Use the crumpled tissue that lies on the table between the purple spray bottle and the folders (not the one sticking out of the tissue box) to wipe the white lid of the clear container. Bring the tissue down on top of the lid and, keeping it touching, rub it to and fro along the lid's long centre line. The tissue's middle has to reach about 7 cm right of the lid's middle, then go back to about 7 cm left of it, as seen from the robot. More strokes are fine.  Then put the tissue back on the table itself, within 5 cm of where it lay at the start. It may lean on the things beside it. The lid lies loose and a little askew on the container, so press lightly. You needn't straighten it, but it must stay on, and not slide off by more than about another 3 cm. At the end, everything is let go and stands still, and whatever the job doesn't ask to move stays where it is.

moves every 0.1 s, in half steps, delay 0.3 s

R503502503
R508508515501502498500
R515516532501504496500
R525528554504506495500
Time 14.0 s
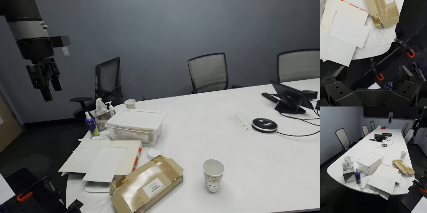C527 R415543365498600498526499404085

R532542577504508493500
R538558600507510492500
R538574625507514490500
R532592646510516488500
R522608664512518489500
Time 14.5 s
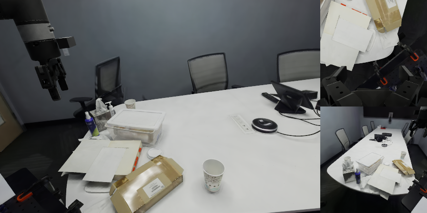C527 R419546373501600500524500403085

R508624681516518490500
R490638692518520491500
R467652699519520491500
R443666700523522493500
R446632653518516495500
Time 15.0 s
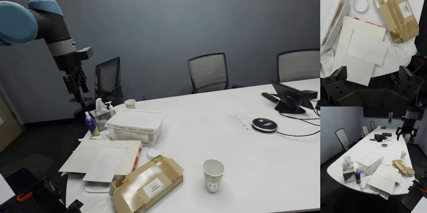C527 R424560397507600506515505401085

R427638647520516498500
R407646641519516500500
R383662646523518501500
R359676642524520503500
R383640606520516504500
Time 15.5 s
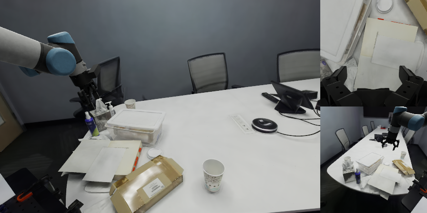C527 R417581423512598516506516401085

R371642591520516504500
R360642578521514507500
R346648569522514509500
R335652557522514509500
R334646542522514511500
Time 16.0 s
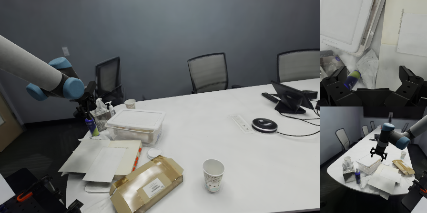C527 R399603442513595527497527404085

R340636527519514512500
R355620513517512512500
R375604503513510511500
R398584497510508509500
R425562493506506506500
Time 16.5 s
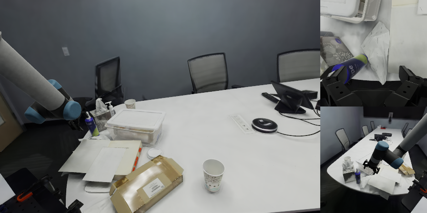C527 R376624451510592537488538408085

R452542491503504505500
R471526491
R484516491
R492510493
R494508492
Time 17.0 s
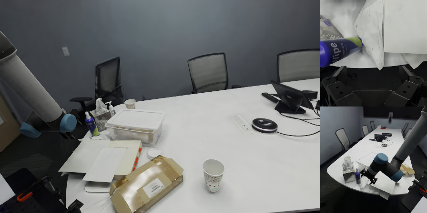C527 R363633451508591542483542411085

R496506492
R497504495
R499502497
hold
hold
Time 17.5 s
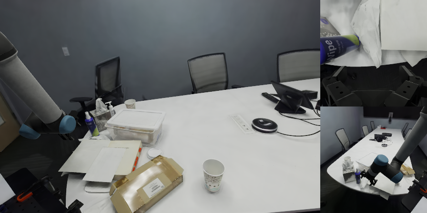C527 R362634450508591541483542411085

hold
R503510505500500500470
R503522509502500501470
R504532514502500501470
R505538518
R506540521503500499482
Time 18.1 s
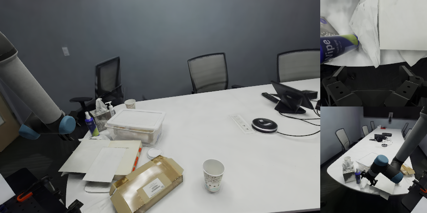C527 R362635450508591541483541411085

R507542523
R509542524
R508534521
R507532519
R507530519
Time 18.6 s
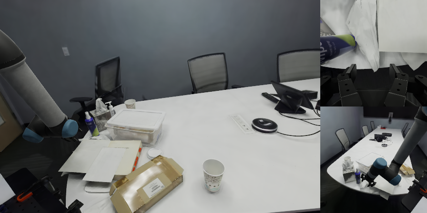C527 R362642452508591541483542411055

R507528519
R507528519
R507526519
R507522517
R507520517
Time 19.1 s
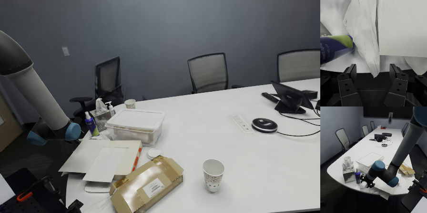C527 R363647454508591541483542411055

R506518514
R506516514
R506514514
R507512513
R507512513
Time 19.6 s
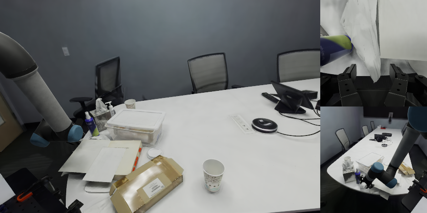C527 R363650456508591541483542411055

R507510511
R505510510
R505508510
R505506510
R506504508
